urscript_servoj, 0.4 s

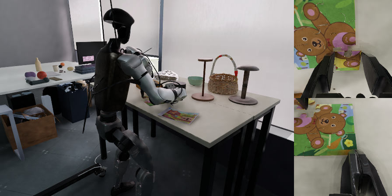R joints -34 -33 22 20 8 6 62, 306 -52 11, 19 82 -54, 98 -20 4, 0. L joints -99 36 -96 -20 -54 64 -36, 219 50 34, -4 1 -100, -96 27 4, 40. Camera -397 -835 400, 54 77 -33, 82 -58 0
servoj([-0.6019, -0.5770, 0.3802, 0.3455, 0.1370, 0.1032, 1.0738]) # right
rq_move(255) # right
servoj([-1.7299, 0.6277, -1.6697, -0.3485, -0.9451, 1.1254, -0.6207]) # left
rq_move(133) # left

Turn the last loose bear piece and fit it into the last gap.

servoj([-1.6599, 0.6258, -1.6236, -0.2993, -1.0021, 1.1892, -0.5360]) # left
rq_move(141) # left
